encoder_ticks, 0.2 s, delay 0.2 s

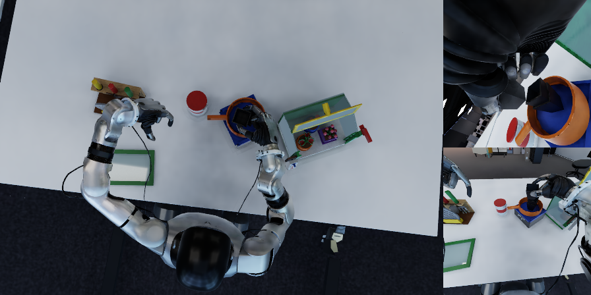R joints -34 -24 14 -29 -13 62 27, 362 -37 169, 20 89 -40, -98 17 -11, 41, tips -14 -70 135, -14 -125 133, 0 -81 80, 14 -82 76, 29 -85 72. L joints -86 78 -79 24 -43 -19 -73, 280 177 198, -54 -27 -80, 79 -50 -36, 54, tips -11 59 137, -13 126 133, -1 80 80, 14 84 74, 31 84 74. Camera 85 -33 1461, 14 3 -99, 20 -98 0
1660,1775,2207,1724,1906,2758,2356,41,-14,-70,135,-14,-125,133,0,-81,80,14,-82,76,29,-85,72,1065,2938,1148,2327,1561,1833,1214,54,-11,59,137,-13,126,133,-1,80,80,14,84,74,31,84,74

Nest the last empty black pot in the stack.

1647,1839,2190,1740,1869,2888,2288,0,-14,-70,135,-14,-124,133,0,-81,80,14,-82,76,29,-85,72,1065,2938,1148,2327,1561,1833,1214,58,-11,60,137,-13,126,133,-1,80,80,14,84,74,31,84,74
